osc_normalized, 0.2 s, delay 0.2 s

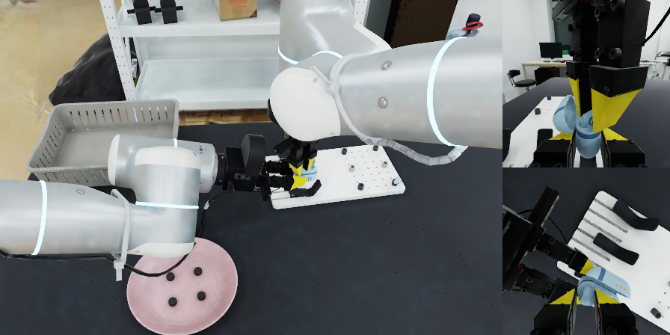R 694 -59 107, 0 0 -100, 64 -76 0, 18. L 703 -58 72, 15 -95 -27, -99 -15 0, 22. Camera 81 34 704, 72 1 -70, 0 -100 -1

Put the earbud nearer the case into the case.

[-0.003, -0.009, 0.062, 0.001, -0.002, -0.014, 0.58, 0.000, 0.000, 0.000, 0.000, 0.000, 0.000, 1.00]
